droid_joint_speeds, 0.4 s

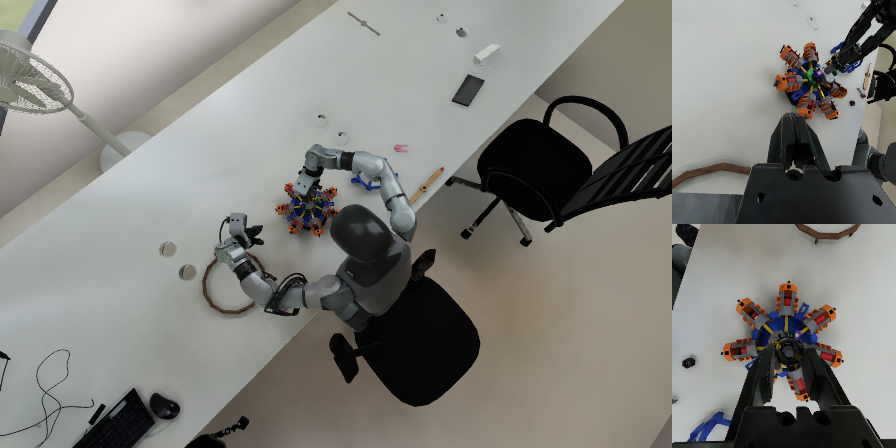R joints -102 -40 84 37 39 4 77, 327 -28 149, -16 47 -87, 94 33 0, 25. L joints -76 64 -48 34 -48 46 -71, 346 162 152, 20 -74 -64, -74 -54 40, 0. Camera -76 196 1235, 23 -20 -95, -68 -74 -1

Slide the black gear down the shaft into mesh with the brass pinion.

[-0.05, 0.01, 0.22, 0.04, 0.16, -0.10, -0.08, 1.00, 0.00, 0.00, 0.00, 0.00, 0.00, 0.00, 0.00, 1.00]
